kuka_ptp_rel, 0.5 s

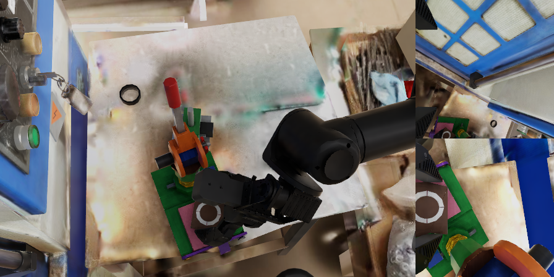R joints -22 -62 41 -139 -100 55 -50, 338 -125 69, 41 29 -86, 59 -81 1, 79. L joints 136 39 -172 -118 -164 69 48, 265 234 528, 54 -9 -84, -16 -99 0, 108. Camera 169 35 1039, 26 -26 -93, -71 -71 0

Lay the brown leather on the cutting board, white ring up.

R: PTP_REL {A1 0.03, A2 2.33, A3 1.48, A4 1.73, A5 2.51, A6 0.29, A7 0.21}
R: GRIP(37.2)
L: GRIP(107.8)
